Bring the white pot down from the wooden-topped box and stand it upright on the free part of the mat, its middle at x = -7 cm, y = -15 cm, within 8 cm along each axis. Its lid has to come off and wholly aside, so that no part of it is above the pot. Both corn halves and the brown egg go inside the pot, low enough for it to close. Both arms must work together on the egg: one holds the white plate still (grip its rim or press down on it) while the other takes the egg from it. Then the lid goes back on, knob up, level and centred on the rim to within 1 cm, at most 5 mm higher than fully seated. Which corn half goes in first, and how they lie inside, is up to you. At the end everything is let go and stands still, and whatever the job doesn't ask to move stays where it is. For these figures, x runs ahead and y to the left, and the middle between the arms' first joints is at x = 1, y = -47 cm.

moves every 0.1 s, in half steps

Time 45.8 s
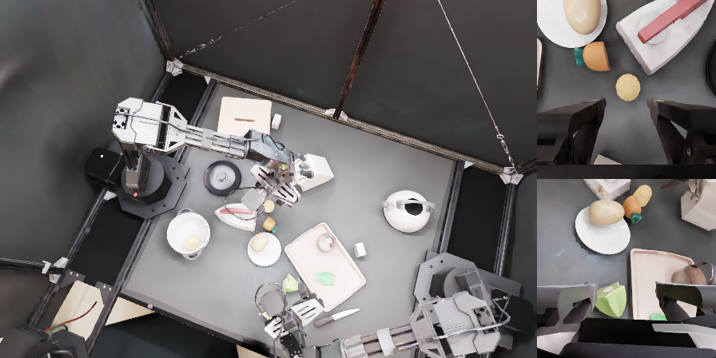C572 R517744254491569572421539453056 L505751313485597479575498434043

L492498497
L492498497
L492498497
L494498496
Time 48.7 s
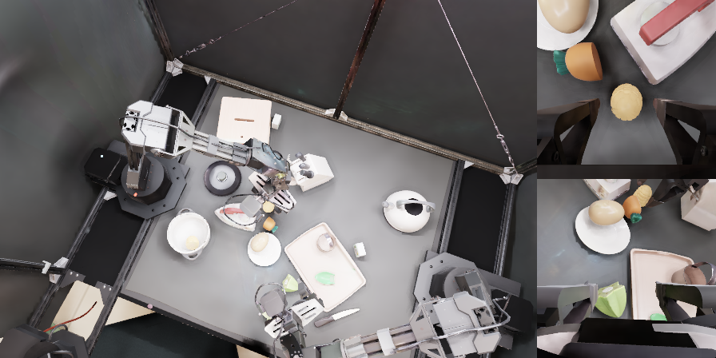C572 R517744254491569572421539453056 L503762312484596479575497434056

hold
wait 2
L500500500500502500469
L502498500500500500469
L502500500500500500481
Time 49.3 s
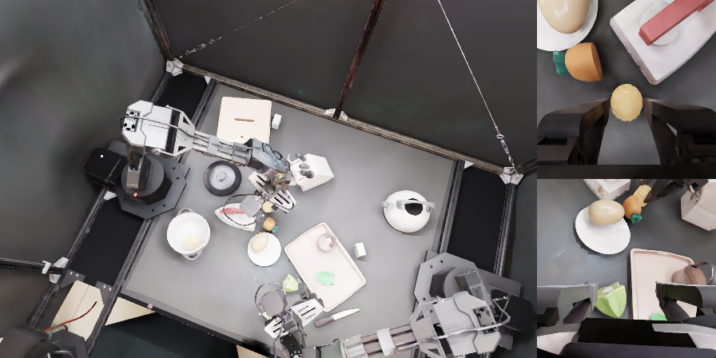C572 R517744254491569572421539453056 L503762312484596479575497433033

L502498500500500500493
L502498500500500500493
L502498500500500500493
L502472502
L506442506
L513398511
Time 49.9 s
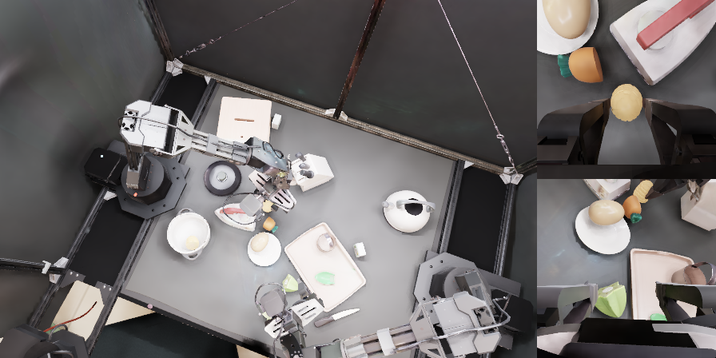C572 R517744254491569572421539453056 L502760312482596479574499433033

L515364517
L490356507497502490490
L459362493495504484490
L418404470493512490490
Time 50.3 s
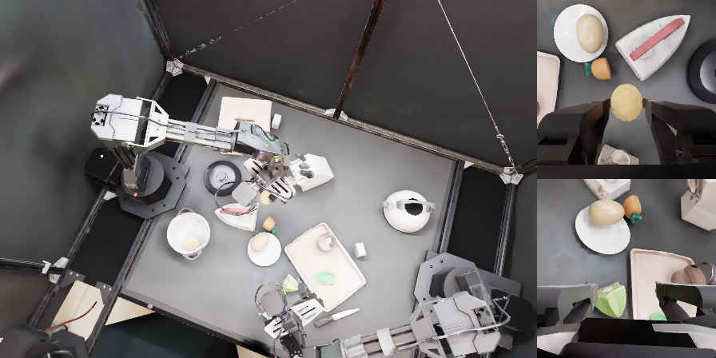C572 R517744254491569572421539453056 L499735312486596477573494431032

L380450450492518501490
L359480438492526507490
L355488434492530505490
L355490438492534503490
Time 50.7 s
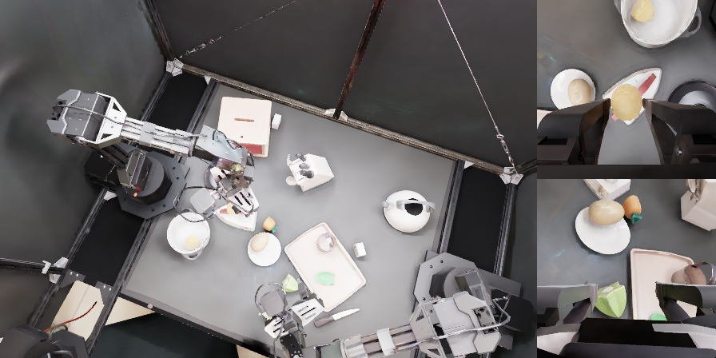C572 R517744254491569572421539453056 L476730301481595475561492422032

L353490438492538501490
L353494440492544501490
L353498440490550501490
L387540456499542514490
